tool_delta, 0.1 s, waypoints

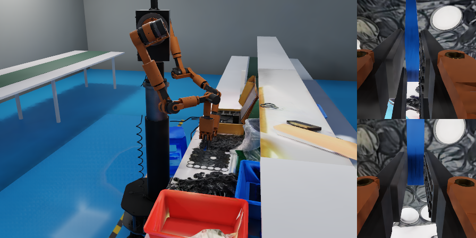R 167 826 1762, -1 100 1, 92 1 -39, 14. L 189 832 1813, -19 87 -46, 92 0 -38, 12. Base. Camera 909, 0 34 94, 100 0 0

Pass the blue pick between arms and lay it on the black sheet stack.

R498501500500501500521 L500500500500500500493
